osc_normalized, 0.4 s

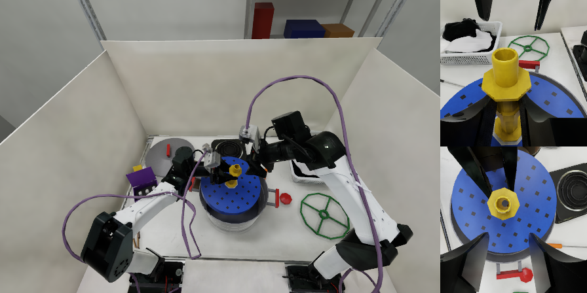R 277 -43 372, 26 73 -63, 96 -25 10, 50. L 287 4 298, 2 -100 0, -99 -2 -10, 24. Camera -75 35 873, 65 4 -76, 3 -100 -2

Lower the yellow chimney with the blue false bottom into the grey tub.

[-0.001, 0.000, 0.002, 0.000, 0.000, 0.000, -0.16, 0.001, 0.001, 0.000, 0.000, 0.000, 0.000, 1.00]
